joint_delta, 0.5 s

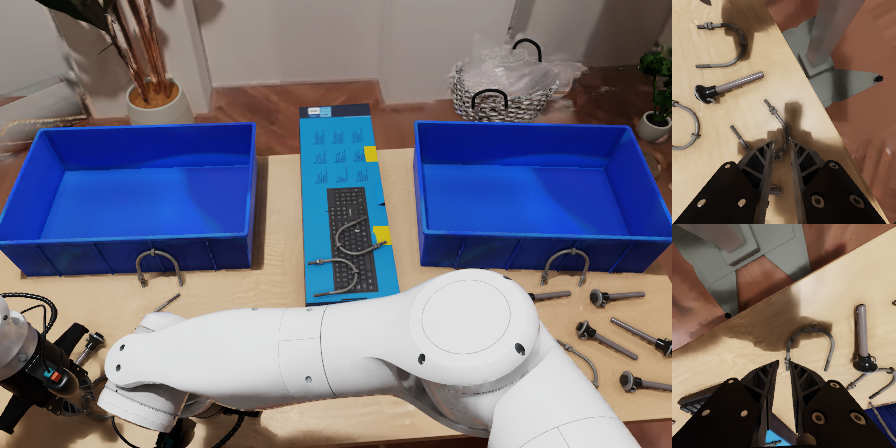R joints -12 -102 -20 -71 -16 24 75, 375 143 44, 27 -11 -96, 39 92 0, 15. L joints -16 -25 55 -87 -15 -18 -47, 361 351 39, -3 -25 -97, -91 41 -8, 14. Camera 81 -5 796, 62 0 -78, 0 -100 0

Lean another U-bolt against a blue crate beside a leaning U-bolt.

R475481490546501487485499 L533474498531457504493501
